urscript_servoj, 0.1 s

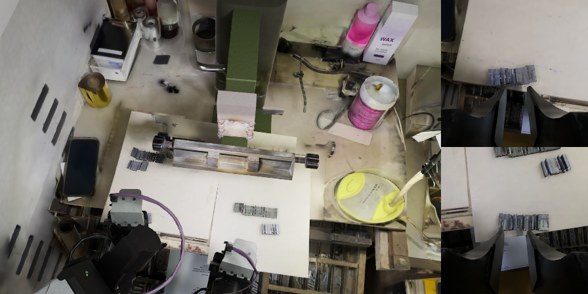R joints 82 81 33 -47 57 96, 146 -73 39, 83 -16 -54, -19 -98 0, 28. L joints -45 51 13 -10 -39 -35, 211 146 34, 81 7 -58, 9 -100 -1, 25. Camera 9 -44 901, 43 2 -90, 9 -100 2
servoj([1.4386, 1.4167, 0.5782, -0.8228, 1.0034, 1.6784]) # right
rq_move(173) # right
servoj([-0.7927, 0.8966, 0.2303, -0.1782, -0.6735, -0.6042]) # left
rq_move(180) # left

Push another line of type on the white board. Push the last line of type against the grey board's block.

servoj([1.4370, 1.4214, 0.5656, -0.7964, 1.0039, 1.6628]) # right
rq_move(170) # right
servoj([-0.7875, 0.9162, 0.2195, -0.1473, -0.6730, -0.5941]) # left
rq_move(179) # left
